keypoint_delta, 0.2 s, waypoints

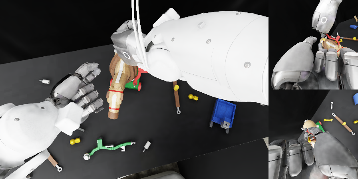R 6 440 315, 11 55 83, 99 -17 -2, 8, tips -36 -92 189, -34 -105 190, -18 -80 94, 2 -81 88, 23 -81 82. L -93 385 193, 66 -3 75, 1 100 3, 19, tips -38 85 193, -37 111 193, -17 77 97, 3 78 91, 24 78 85. Camera 727, 0 94 34, 100 0 0

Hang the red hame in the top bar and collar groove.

R500505496508499501493502501t500500500i500500500 L500501500500504500500495499t500501500i500499500l500500500
